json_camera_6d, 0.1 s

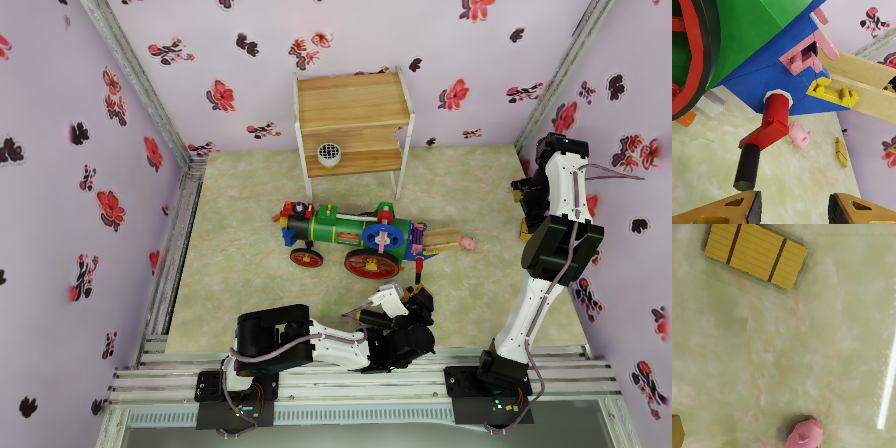R 512 -27 977, 10 54 84, 4 84 -54, 92. L 194 159 869, 38 -67 64, 63 -33 -71, 31. Camera 961, -2 -53 -85
{"right": {"position": [0.512, -0.027, 0.977], "rotation": [0.995, -0.085, -0.061, 0.038, 0.838, -0.544], "gripper": 0.092}, "left": {"position": [0.194, 0.159, 0.869], "rotation": [-0.684, -0.667, -0.296, 0.625, -0.326, -0.709], "gripper": 0.031}}

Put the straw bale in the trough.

{"right": {"position": [0.545, -0.024, 1.006], "rotation": [0.961, 0.031, -0.274, -0.182, 0.817, -0.547], "gripper": 0.093}, "left": {"position": [0.194, 0.159, 0.869], "rotation": [-0.683, -0.668, -0.296, 0.625, -0.326, -0.710], "gripper": 0.030}}
